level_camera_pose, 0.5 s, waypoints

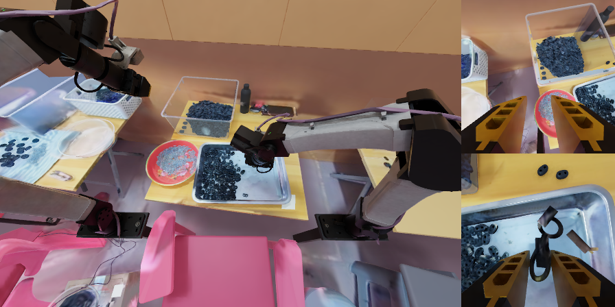R 102 507 317, 3 89 45, 99 4 -15, 29. L -290 286 441, 17 81 57, 96 0 -29, 35. Camera 558, 0 83 56, 100 0 0
R525627329503589545599504485029 L428571360517581557596500471035

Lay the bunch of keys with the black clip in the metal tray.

R525633327503588546599505484000
